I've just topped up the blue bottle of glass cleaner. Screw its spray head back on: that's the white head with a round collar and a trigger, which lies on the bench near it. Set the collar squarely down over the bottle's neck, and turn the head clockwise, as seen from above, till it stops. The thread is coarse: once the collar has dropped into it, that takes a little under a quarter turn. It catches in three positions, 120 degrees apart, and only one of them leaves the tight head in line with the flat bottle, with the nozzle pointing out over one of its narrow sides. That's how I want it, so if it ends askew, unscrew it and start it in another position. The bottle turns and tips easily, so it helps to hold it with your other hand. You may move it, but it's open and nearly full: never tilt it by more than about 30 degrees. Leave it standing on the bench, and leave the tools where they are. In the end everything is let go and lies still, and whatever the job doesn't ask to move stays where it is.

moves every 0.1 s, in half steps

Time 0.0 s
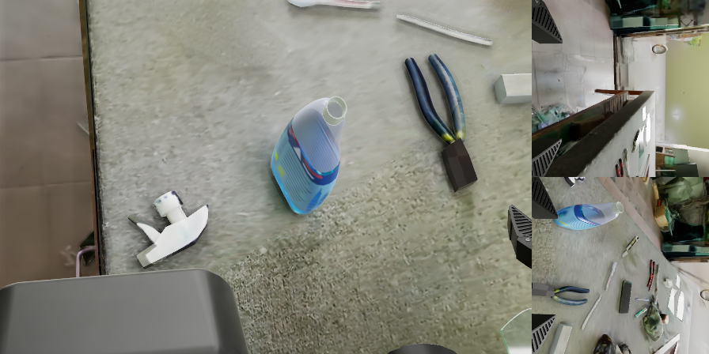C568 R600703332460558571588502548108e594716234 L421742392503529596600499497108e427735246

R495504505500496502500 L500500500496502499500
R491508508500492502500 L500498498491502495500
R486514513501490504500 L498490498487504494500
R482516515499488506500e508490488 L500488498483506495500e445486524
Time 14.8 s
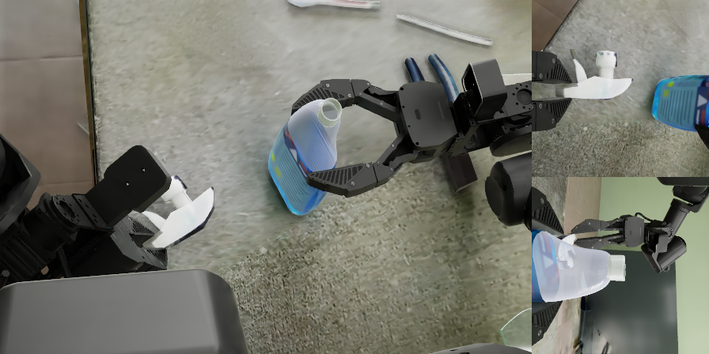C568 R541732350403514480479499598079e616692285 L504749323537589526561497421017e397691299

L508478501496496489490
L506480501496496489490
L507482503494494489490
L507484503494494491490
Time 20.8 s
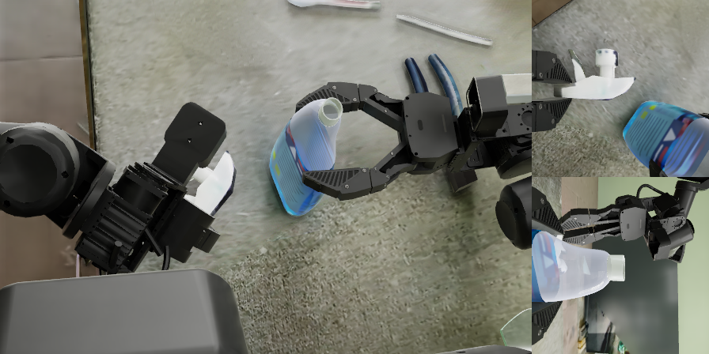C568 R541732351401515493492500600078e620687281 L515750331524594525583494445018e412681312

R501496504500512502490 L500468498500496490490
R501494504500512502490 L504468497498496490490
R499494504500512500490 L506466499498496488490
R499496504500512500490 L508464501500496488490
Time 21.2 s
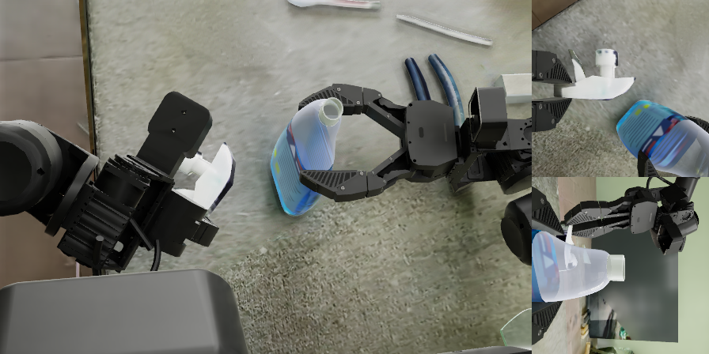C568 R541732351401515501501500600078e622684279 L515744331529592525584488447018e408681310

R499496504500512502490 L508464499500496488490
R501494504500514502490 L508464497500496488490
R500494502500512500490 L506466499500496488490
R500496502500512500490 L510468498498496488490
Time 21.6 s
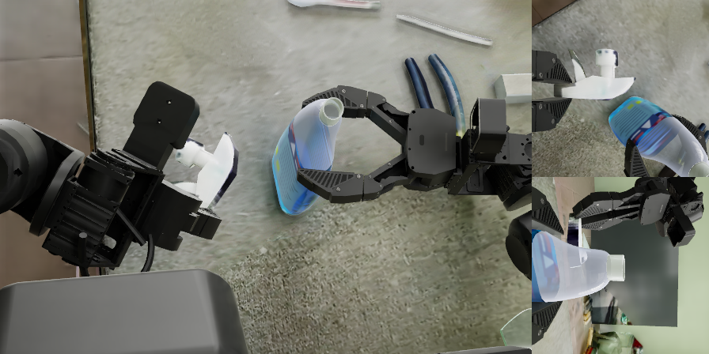C568 R542732352402515509509500600078e624680277 L516738331535590526584481450018e405681308

R498494502500512502490 L512466500498496490490
R498494502500512502490 L514466502500496490490
R498496502500512502490 L514466502500496488490
R498496502500512502490 L513466502500496488490
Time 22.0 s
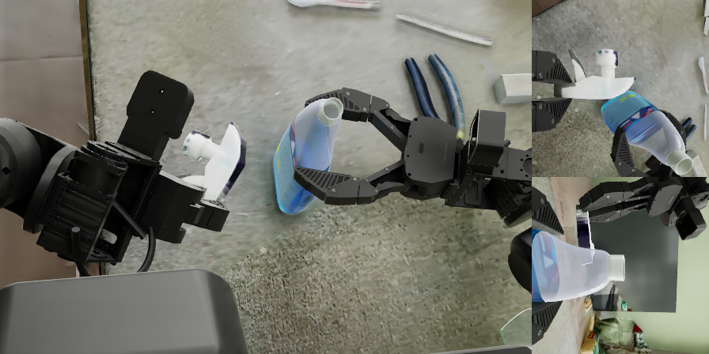C568 R542732353403514518518500598078e625677276 L518733331541588526584475453018e403681308

R498496502500512500490 L513466502500498488490
R500496502500512500490 L514466502500498488490
R500496502500512500490 L515468504498496488490
R501496504500512502490 L518468501498496488490
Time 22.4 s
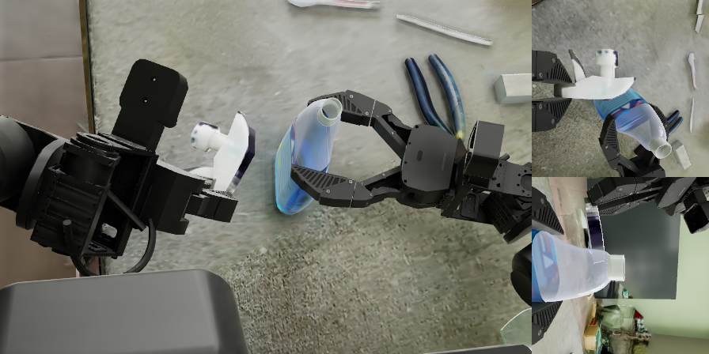C568 R542732353404515525525499597078e626674276 L520728331546585526583469454018e402681307

R501496504500512502490 L517468503500498488490
R501496504500512500490 L516468501500498488490
R501496504500512500490 L515470504500496490490
R501496504500512502490 L518470501498498488490
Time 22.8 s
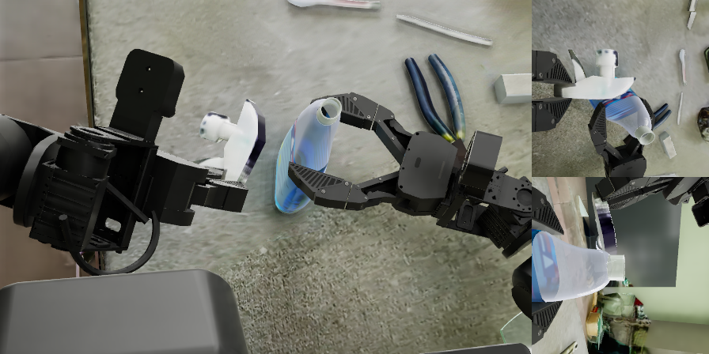C568 R542732354407514534534499594078e627672275 L523722332552581527582462457018e402681307

R501496504500514502490 L520470501498498488490
R501496504498514500490 L519468503500496488490
R500496502498512500490 L520468501500498486490
R500496502500512502490 L520470501500498486490
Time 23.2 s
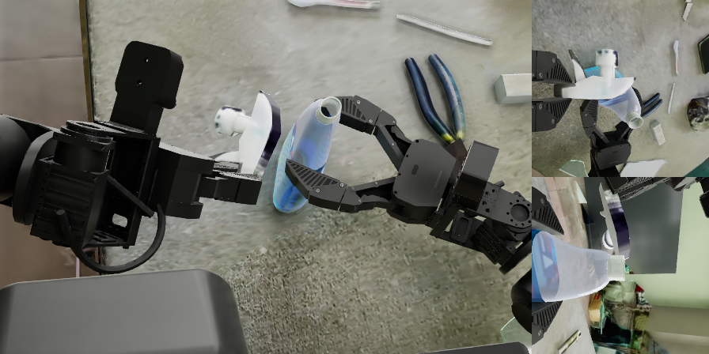C568 R542732355410515542542499591078e627670275 L527717333558577527579455459018e402682306

R501496504500512502490 L515474504500496490490
R501496504500512500490 L517474503498498488490
R501496504500514500490 L521472503498498486490
R503496504498514502490 L521472505498496486490
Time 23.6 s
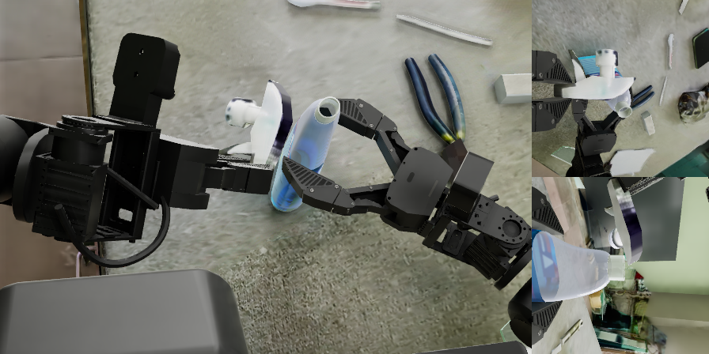C568 R542732355414514550550499587078e628668275 L530713334563572528576448461018e402684306

R503496504498514502490 L523470502498496486490
R503496504500514500490 L523470502500498486490
R503496504500510500490 L514480502500498490490
R503496504500510502490 L514480502498498490490e505518495
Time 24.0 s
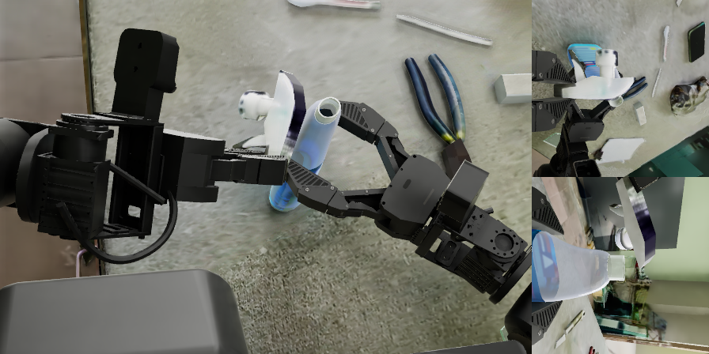C568 R542732356418515555556499583078e628667275 L533709335568568528573442463018e403685306

R503496506500514502490 L518474501498498486490
R503496506498518502490 L523472504497496482490
R503496506498518500490 L523472504497496482490
R501496504500512500490 L516478499498498488490
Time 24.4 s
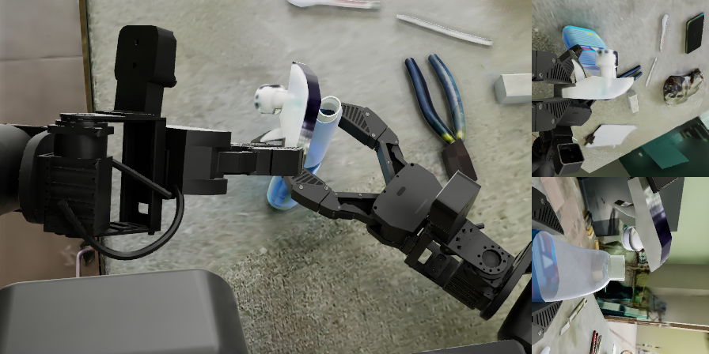C568 R543732356425514565565499576078e628667274 L537705335574561529567434467018e404690304

R503496504500514502490 L516476501498496486490
R505496505500518502490 L521472503497496480490
R503496504498520502490 L525474502494496479490
R501496504498518502490 L519478503495496485490
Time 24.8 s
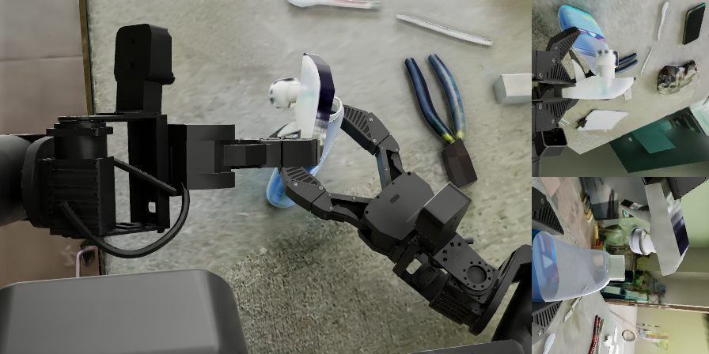C568 R544732357433514573574499568078e628667274 L541701336580553529560426471018e405693303

R501496504498518502490 L518478501495496483490
R503496504500520502490 L519476505497494480490
R503496504500520502490 L518480501495496481490
R503498504498516502490 L516482499495498483490
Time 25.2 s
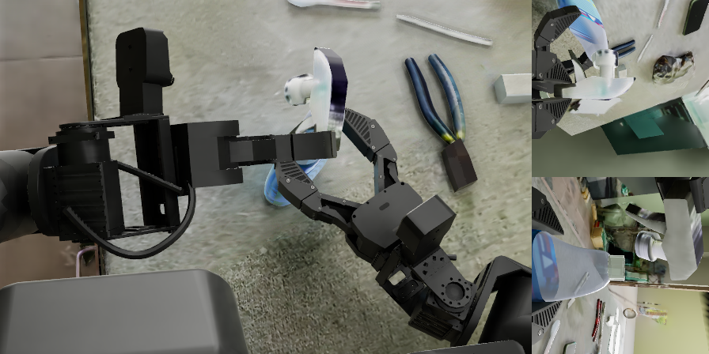C568 R544732358443514581582499557078e628669273 L544697337585544530551418475018e407698301

R503498504498516502490 L513484502495496485490
R505496503500518502490 L513484504495494483490
R503496504500518502490 L514484502495496483490
R503498504498516502490 L512486500495496485490
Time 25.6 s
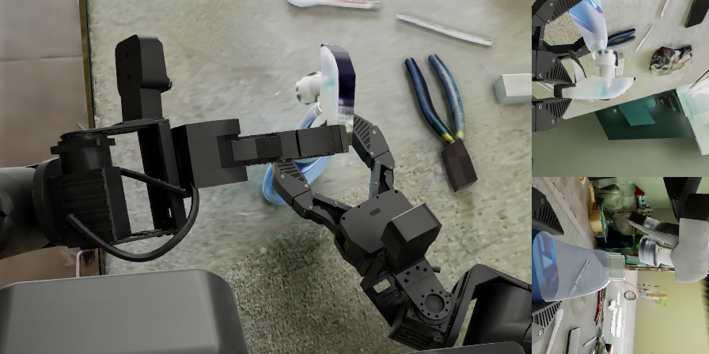C568 R545732358453514587588499548078e627672273 L547695337588535532542412480018e408702299

R503498504498510502490 L508488501496496489490e510524488
R503498504498512500490 L508490499496498487490
R505498503500516500490 L508486501495498485490
R505498503500516502490 L509490505493496485490
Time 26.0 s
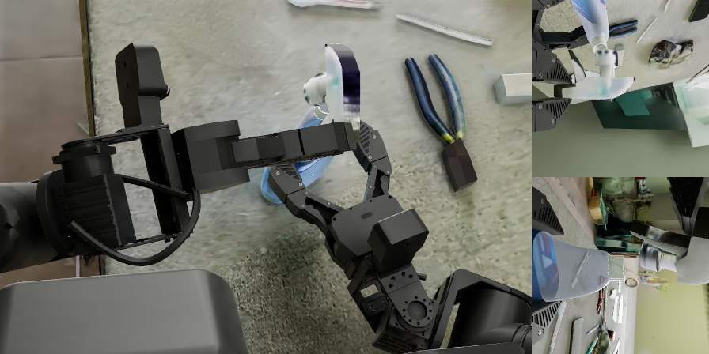C568 R546732359461514591592499540078e627674272 L548694337590528532535408483018e410706296

R505498503498514502490 L509488503496496487490
R503498504498514500490 L507490503496496489490
R503498504500510500490e498514488 L504492501497498492490
R505498503500510502490e498516486 L504492501496498490490
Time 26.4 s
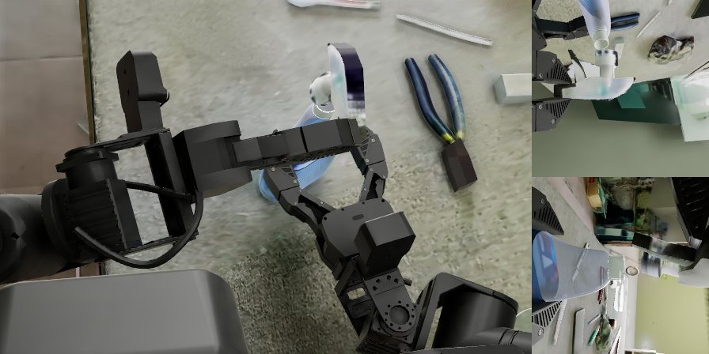C568 R546732359467514593594498534078e626677271 L549693338591524533529405486018e411709295

R507498503498512502490 L504490501496496487490
R507498503498514502490 L504494501496496487490
R505498503500514502490 L506494499496496489490
R505498503500514502490 L504494501496496489490
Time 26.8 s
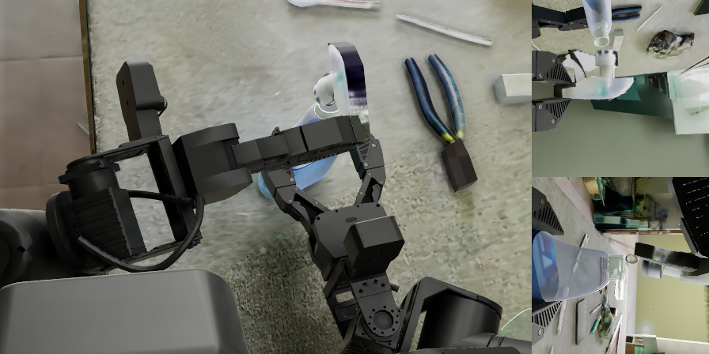C568 R547732359476514596597499525078e625682269 L550692338592516535521403490018e413713292

R505498503500512500490 L504492499496498489490
R505498503498514500490 L504494501494496487490
R507498503498518502490 L505494503493496483490
R507498503500520502490 L506496501493496481490
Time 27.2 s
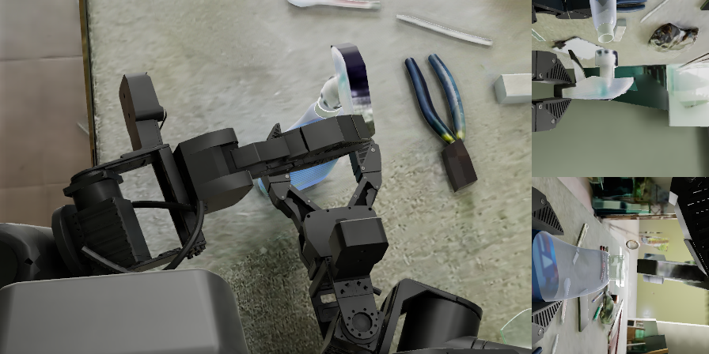C568 R547732359486514598599499515078e624686267 L551691338593508537511401494018e414716289

R507498503500518502490 L505498503493494485490e516528473
R505500503498514502490 L504496499494496489490
R504502501498512500490 L500494502496498489490
R504504501500510500490 L499494504496496489490
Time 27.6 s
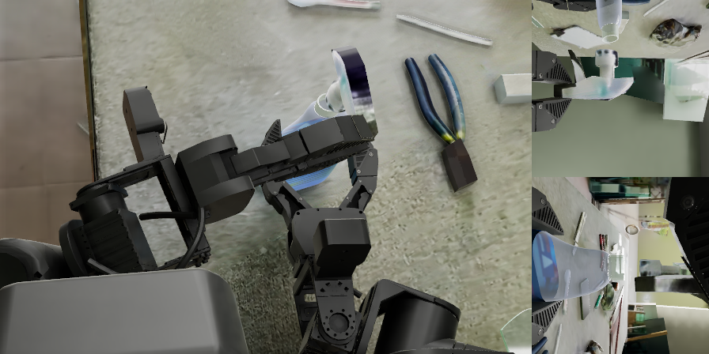C568 R548732360494514599600499506078e621692266 L552692338592502539503400498018e416720285

R504504501500506502490 L500496502497498494490
R504504501 L500494500
R504504499 L498494502
R504504499 L499494504
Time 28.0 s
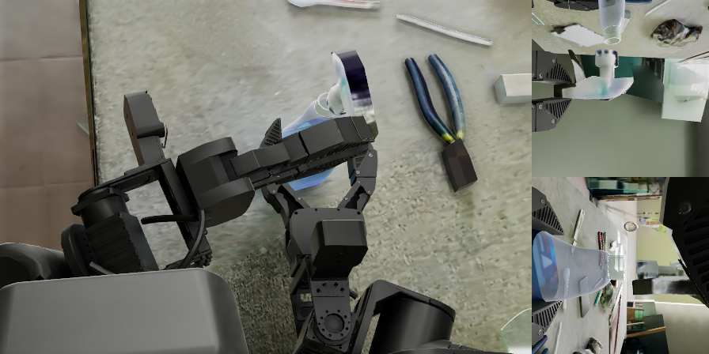C568 R548732360496513599600499504078e621693265 L552692338592501539501400499018e417721284

R504504499 L499494504
R504504499 L498494502
R502504500 L500496500
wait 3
L494506503502500502490
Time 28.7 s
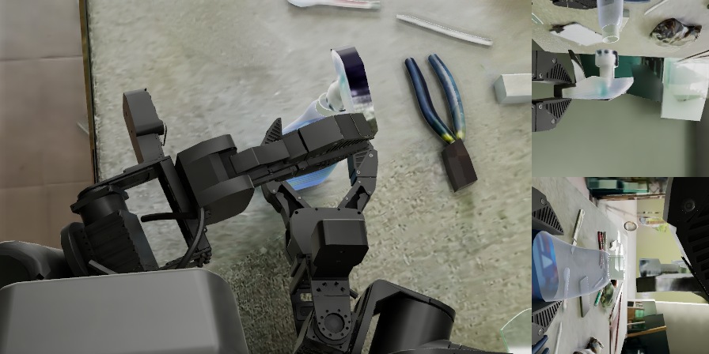C568 R548732360496513599600500504078e621693265 L552691338592500539501400499018e417720284

R502504500 L491512508505500503490
R502504500 L491512508
L497506505
L498508500
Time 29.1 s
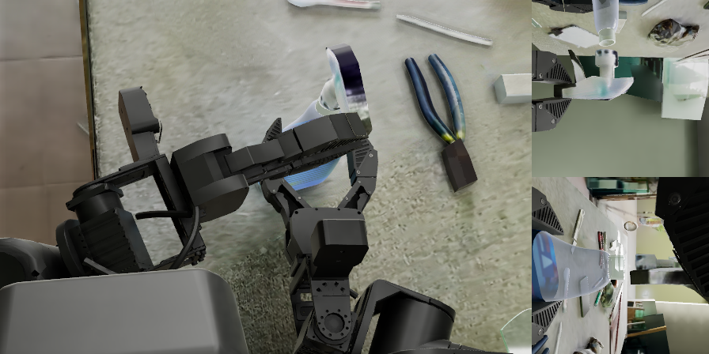C568 R548732360496513599600500504078e621693265 L551692339592501539502400497018e415720284

L498514500
L500522500
L500522500
L500522500
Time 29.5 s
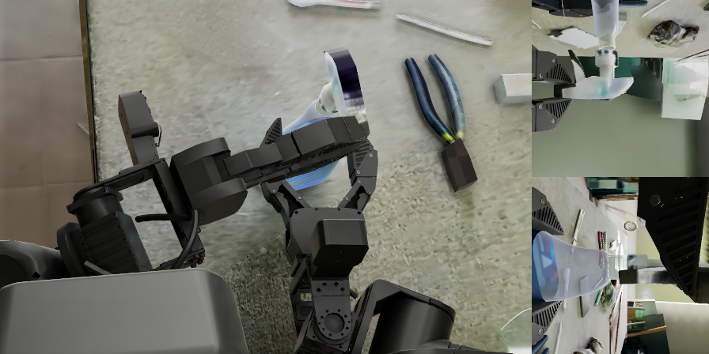C568 R548732360496513599600500504078e621693265 L551695339592500539502400497018e415720283

L500522502
R502504500 L500522500
L498522500
L498518500
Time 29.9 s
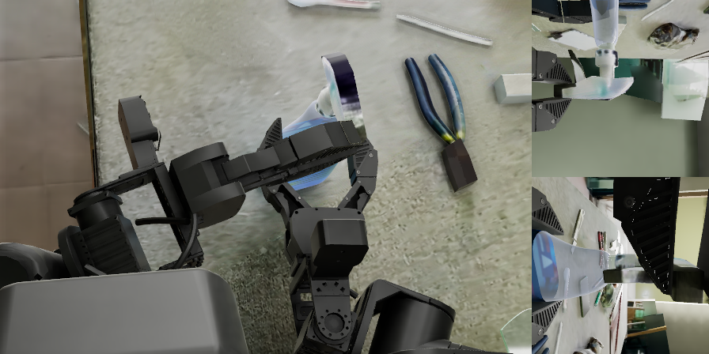C568 R548732360496513599600500504078e621693265 L551698339592500539502400497018e414721283

L500516500
R500504500498496498490 L498512500500504500490
R500504500498490498490 L494512499500508500490
R498502498498480500490 L491510497500516502490
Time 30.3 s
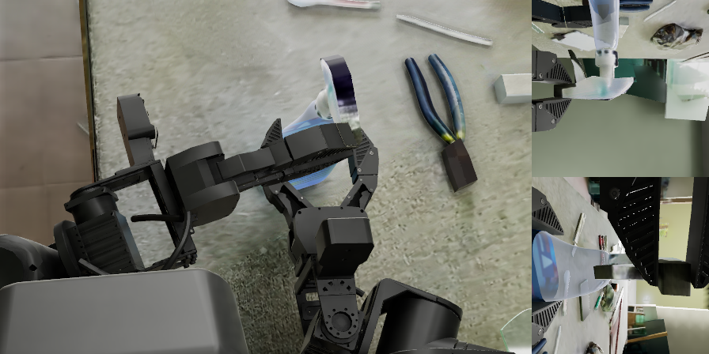C568 R548732360491514599600500509078e622690266 L550699339594500535501400497018e412719283

R496504499500474500490 L489510498500520502490
R496502499500472498490 L486508502500522502490
R497502496500474498490 L486506502500522502490
R497502496500474498490 L487504504500520502490e487476520
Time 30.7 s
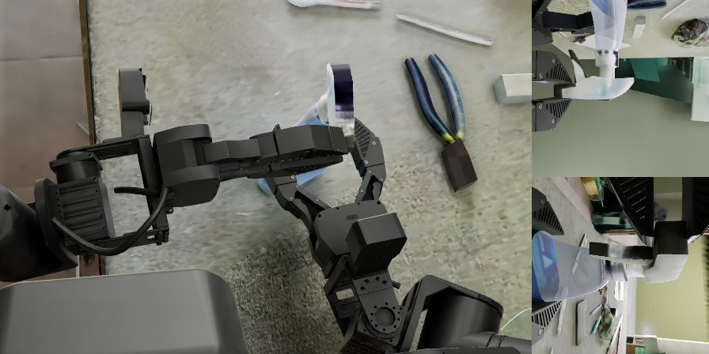C568 R546732360472514595596500528078e626680269 L548700338598500519501400497018e407713288

R495502497500472498490 L485504507500520502490e491478520
R497502496500472498490 L485504509500520500490
R497502496500474498490 L485504509500520502490
R499502496500476498490 L485504509500518502490
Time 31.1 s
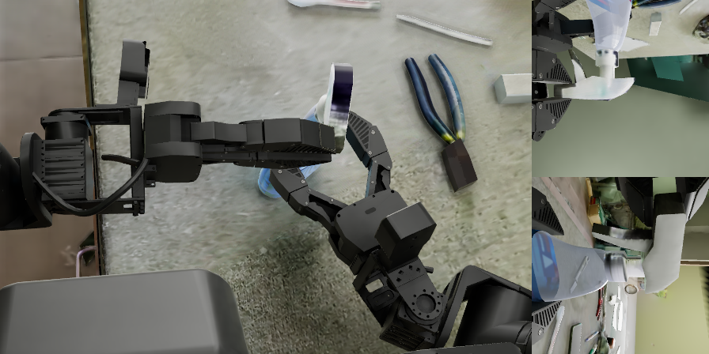C568 R545732359455514588589500545078e627673272 L546700338600500505500400497018e407709292

R499502496500476498490 L488504510502518502490
R502502498500484498490 L491504510500512500490
R502502500502486498490 L492504512500510502490
R500502498502484498490 L491504510500512500490
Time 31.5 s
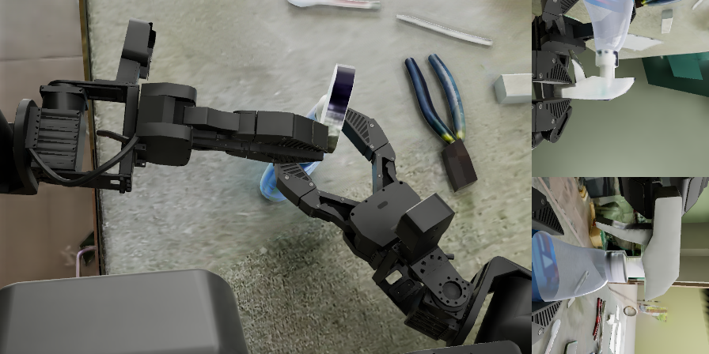C568 R544732358442514580581500558078e628670273 L544700338600500492500400496018e408704297

R502502500500484498490 L491504510500512502490
R502502502500490498490 L493504509
R502502502500492498490 L493504509500506500490
R502502500500490498490 L493504507500508500490
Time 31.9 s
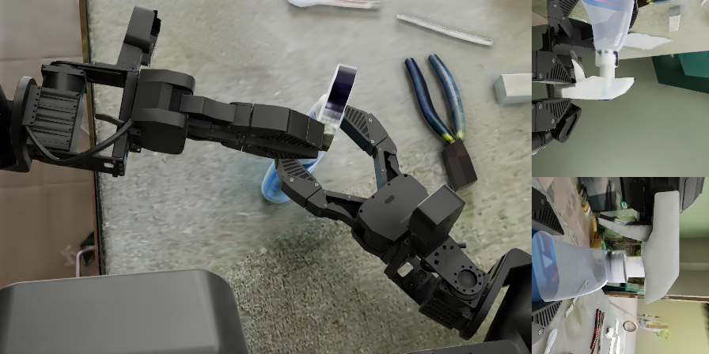C568 R544732358435514575576500565078e628668274 L543700338599500486499400496018e410701301

R502502500502488498490 L493504507500508502490
R502502500502488500490 L493502507500506502490
R502502502500492500490 L495504509500506500490
R504504501500492498490 L493504509498506500490
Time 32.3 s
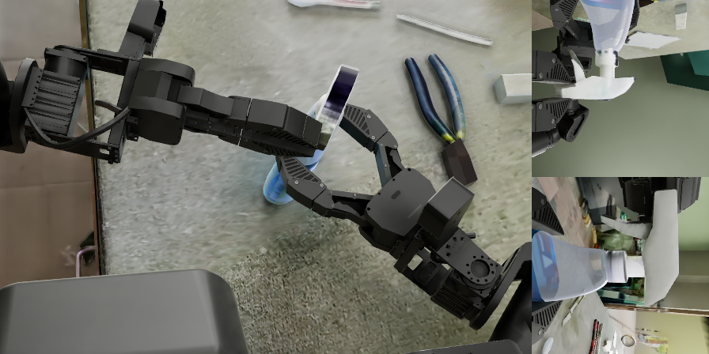C568 R543732358429513570570500571078e628668274 L542700339598500480499400496018e413699304

R502502500500490498490 L493504507498506502490
R502502500500490498490 L493504507500508502490
R502502502500490498490 L493504507500508500490
R502502502502490498490 L493504507500508500490
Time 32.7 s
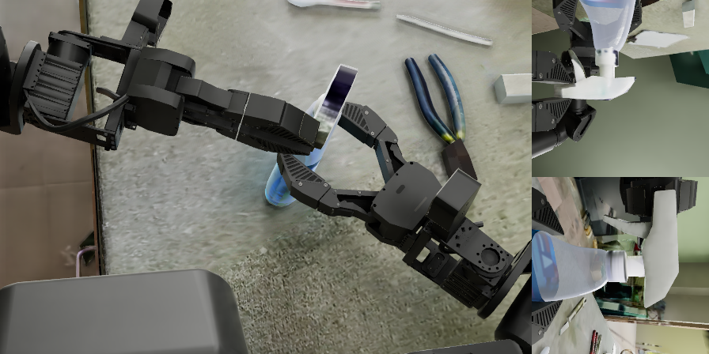C568 R543732357424514564564500577078e628668274 L541700339596500473499400496018e416696306

R504504501 L495504507
R505504503500496498490 L495504509500502502490
R504504501500492498490 L493504509500504502490
R504504499500492498490 L493504509500506502490
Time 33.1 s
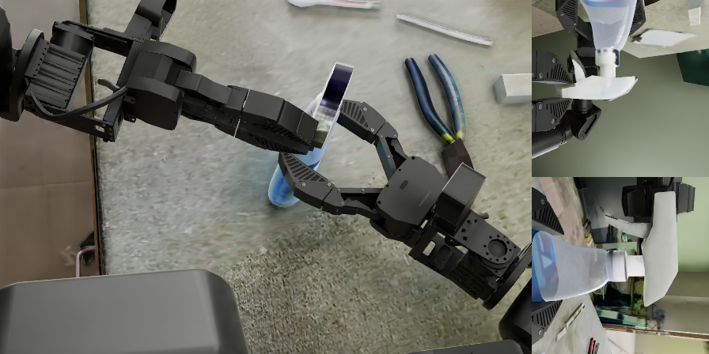C568 R542732357421513560561500580078e628668274 L541700339595500470499400497018e418694308

R504504501 L495504509
R504504501 L495506509
R504504501 L495506507
R504504501 L495506507
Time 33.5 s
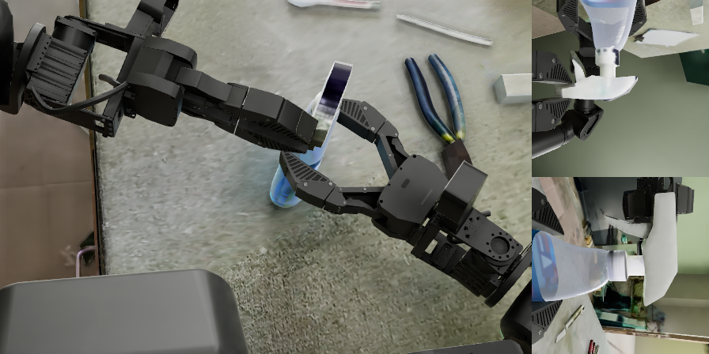C568 R543732357420513559559500580078e628668274 L541700339595500468499400497018e420693309

R504504501 L495504507
R504504501 L495504507
R504504501 L497506507
R504504501 L497506507
R504506501500500498532 L495504507500498502529
R504504501500500498532 L497504507500498502529
R502504502500500498528 L497504505500498502525
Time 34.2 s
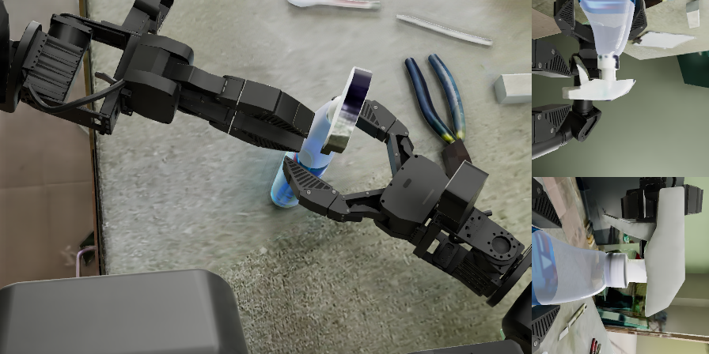C568 R543733357421515559560500580097e628668274 L540700340595501469500400496039e419693309

R498498498500500500516 L502500498500500500511
R498498498500500502505
R498496498
hold
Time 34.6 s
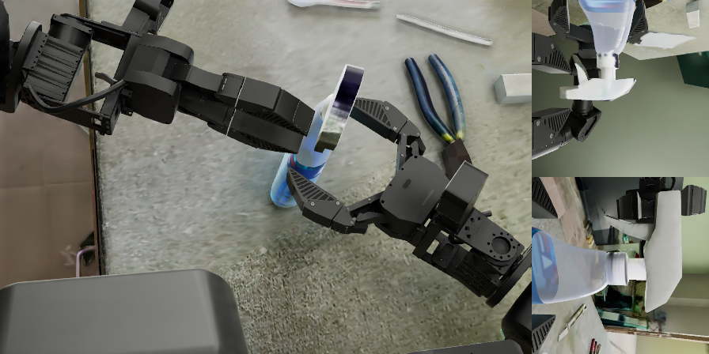C568 R543732357421514559560500580108e628668274 L540700340595501469500400496045e419693309

hold
R507496495 L490496502
R516490487 L481492505
R516494487 L481492507
R516494487 L483490509
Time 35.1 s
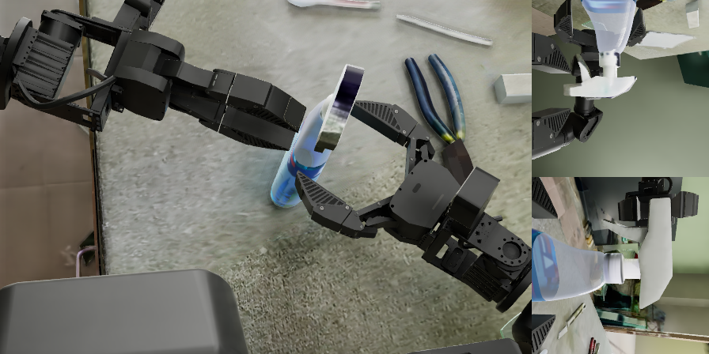C568 R546731355421514559560500580108e628665275 L538699341595501469500400496045e417692309

R520490484 L479490508
R522488484 L475486510
R522488484 L477486510
R512494490 L487492506
